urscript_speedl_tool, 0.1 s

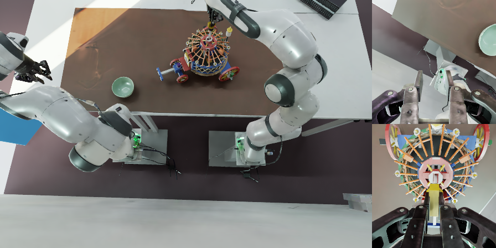R 128 781 718, -2 100 2, 40 3 -92, 14. L -627 775 408, 1 100 1, 88 -1 48, 34. Camera 1142, 0 97 25, 100 0 0

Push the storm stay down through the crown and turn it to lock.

speedl(in_tool([0.002, 0.003, 0.069, 0.00, 0.00, 0.00]), a=5) # right
rq_move(254) # right
speedl(in_tool([0.000, 0.000, 0.000, 0.00, 0.00, 0.00]), a=5) # left
rq_move(158) # left
